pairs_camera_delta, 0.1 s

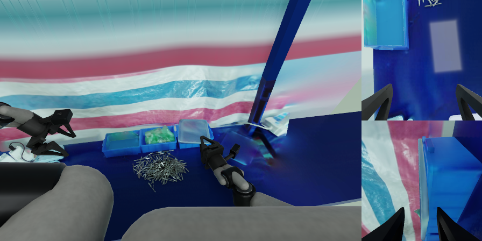R 86 83 705, -39 -62 68, 2 74 68, 37. L -366 77 581, 46 58 67, 12 71 -70, 73. Base. Camera 618, 0 -70 -71

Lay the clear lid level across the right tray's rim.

R: position x=+0 y=+0 z=+0 grip=+1 | L: position x=+0 y=+0 z=+0 rotation rx=-0.1 ry=-0.1 rz=+0.0 grip=+1 | base forward=+0 left=+0 turn_left=+0.0
